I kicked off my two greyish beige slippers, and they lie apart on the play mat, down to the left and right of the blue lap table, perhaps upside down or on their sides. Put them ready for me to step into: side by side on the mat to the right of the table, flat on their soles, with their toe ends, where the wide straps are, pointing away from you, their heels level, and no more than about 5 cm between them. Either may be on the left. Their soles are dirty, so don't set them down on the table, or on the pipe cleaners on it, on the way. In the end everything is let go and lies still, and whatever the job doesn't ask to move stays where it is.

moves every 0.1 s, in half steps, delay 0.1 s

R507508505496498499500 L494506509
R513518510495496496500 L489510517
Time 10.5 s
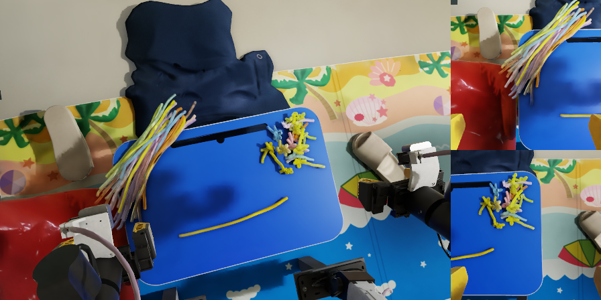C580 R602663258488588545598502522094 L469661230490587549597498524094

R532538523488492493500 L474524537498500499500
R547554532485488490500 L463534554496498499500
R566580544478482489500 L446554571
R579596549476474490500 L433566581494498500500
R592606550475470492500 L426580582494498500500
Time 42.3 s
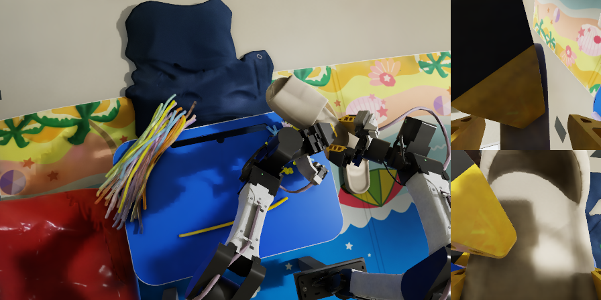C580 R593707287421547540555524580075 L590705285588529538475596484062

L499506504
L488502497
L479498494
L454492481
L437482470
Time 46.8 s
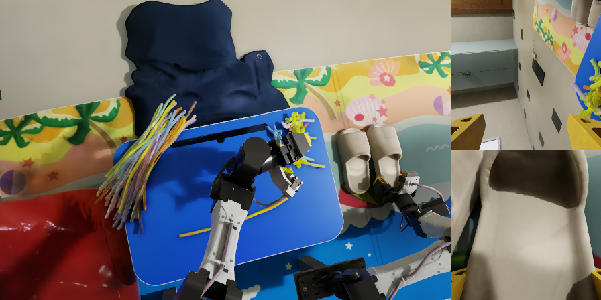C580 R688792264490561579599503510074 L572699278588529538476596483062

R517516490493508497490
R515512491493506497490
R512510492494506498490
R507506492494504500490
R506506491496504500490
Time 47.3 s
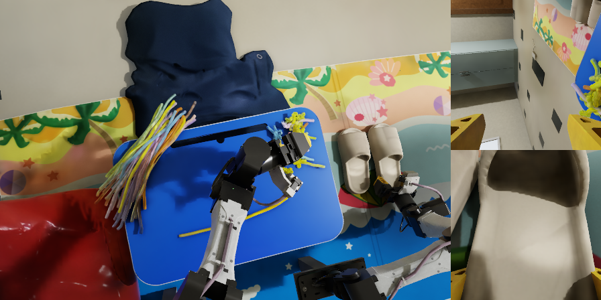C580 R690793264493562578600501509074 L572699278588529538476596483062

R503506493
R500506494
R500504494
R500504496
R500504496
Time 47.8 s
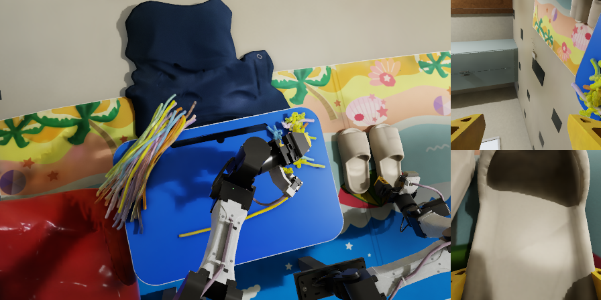C580 R690794264493562578600500508074 L572699278588529538476596483062

R499504497
R499502497
R499502497
R499502497
hold
R496502499
R496502499
R496502499
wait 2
R496502499499500502521
R496502499499500502521
R497500501500500500518
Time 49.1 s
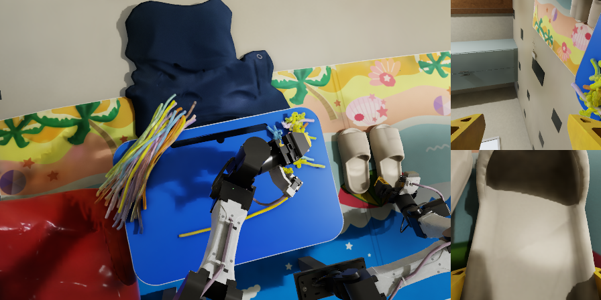C580 R691795262495565576600501506093 L572699278588529538476596482062

R494494510504496500500
R492494510504496500500
R492494510504496500500
R493494508
R493494508
R495490502
R497484497
R502472484505498498500
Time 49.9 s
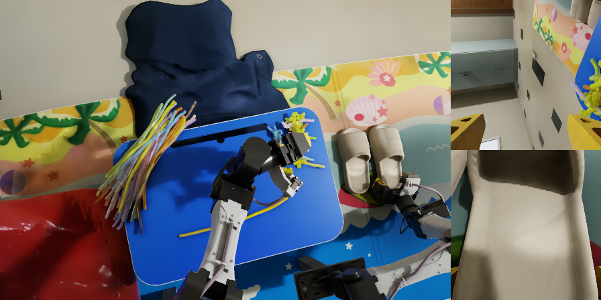C580 R691795262495565576600501505094 L572699278588529538476596482062

R507458473
R514442460
R523426460505498493500
R524396467506496490500
R528370479510494485500
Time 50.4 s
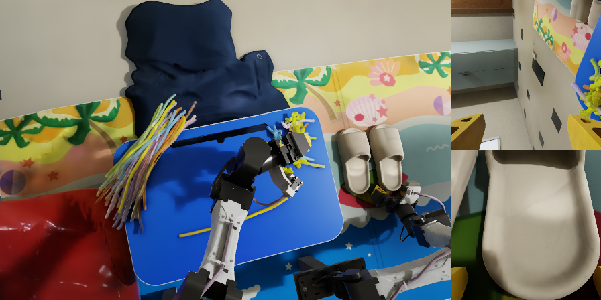C580 R688792252493567574600508502094 L572699278588529538476596482062

R530346490511492483500
R527336496513490484500
R521360502512490486500
R517386505513492484500
R510424508513492488500
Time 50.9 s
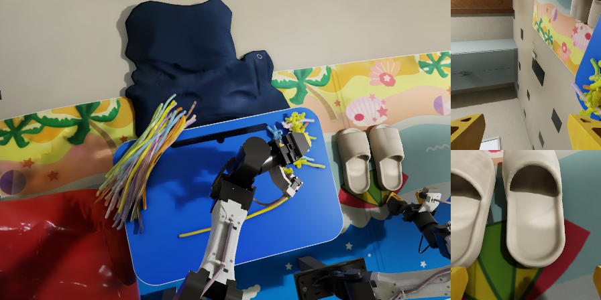C580 R691770248494568573600505504094 L572699278588529538476596482062

R505446509512494492500
R509454510513494490500
R509454510513494490500
R511452511513494490500
R515452510513494490500
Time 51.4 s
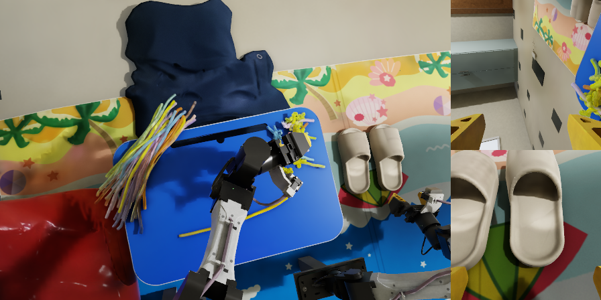C580 R690769248493567574600506504094 L572699278588529538476596482062

R513456510512494492500
R508472507509496495500
R504486506506498496500
R503496503
R504498501
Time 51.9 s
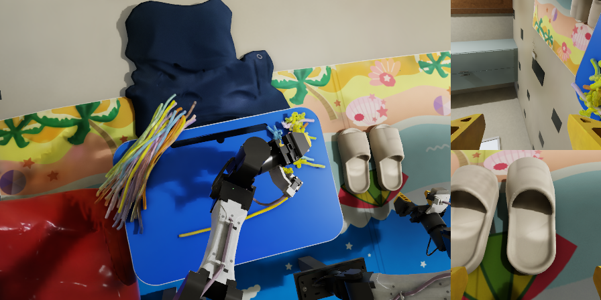C580 R691764249493564577600502507094 L572699278588529538476596482062

hold
hold
hold
hold
hold
hold
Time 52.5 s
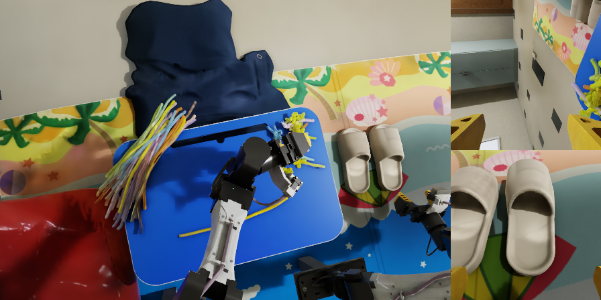C580 R691763249494563577600501507094 L572699278588529538476596482062

hold
hold
hold
hold
hold
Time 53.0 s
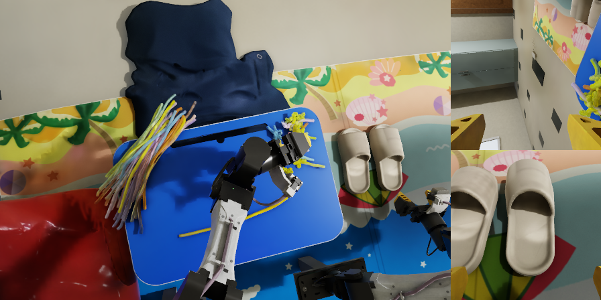C580 R691763249494563577600501507094 L572699278588529538476596482062

hold
hold
hold
hold
hold
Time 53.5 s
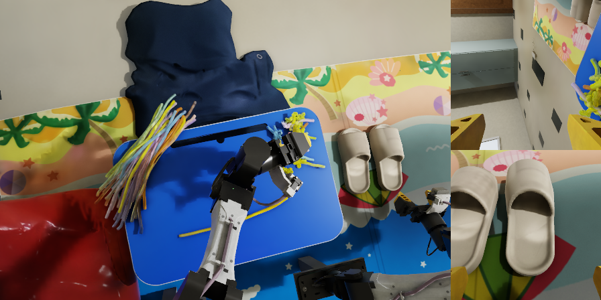C580 R691763249494563577600501507094 L572699278588529538476596482062

done
